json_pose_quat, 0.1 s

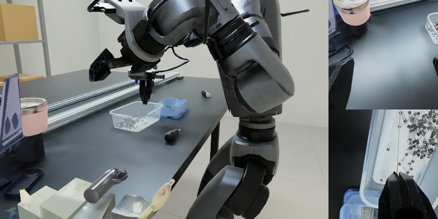R 256 -10 67, -2 16 -99, 99 15 1, 0. L 163 282 196, 77 -30 -56, -34 -94 4, 80. Camera -97 679 269, 37 -88 -28, -92 -39 0
{"right": {"position": [0.256, -0.010, 0.067], "rotation": [0.059, -0.649, -0.757, -0.057], "gripper": 0.000}, "left": {"position": [0.163, 0.282, 0.196], "rotation": [0.097, 0.871, -0.145, 0.460], "gripper": 0.080}}

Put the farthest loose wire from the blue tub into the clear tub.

{"right": {"position": [0.260, -0.010, 0.046], "rotation": [0.042, -0.652, -0.755, -0.047]}}
